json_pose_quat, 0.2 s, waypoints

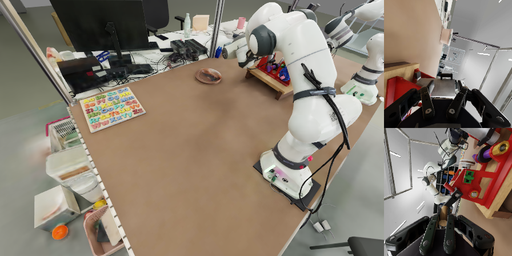R 264 -187 237, -14 99 -3, 18 -1 -98, 20. L 589 -62 228, -11 -99 -1, 27 -4 96, 70. Camera 4 1086 669, 47 -45 -76, -62 -78 7
{"right": {"position": [0.264, -0.187, 0.237], "rotation": [0.696, -0.709, -0.114, -0.014], "gripper": 0.020}, "left": {"position": [0.589, -0.062, 0.228], "rotation": [0.690, 0.709, 0.058, -0.133], "gripper": 0.070}}

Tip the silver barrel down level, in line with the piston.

{"right": {"rotation": [0.696, -0.709, -0.114, -0.013], "gripper": 0.000}, "left": {"position": [0.593, -0.066, 0.225], "rotation": [0.695, 0.705, 0.057, -0.132]}}
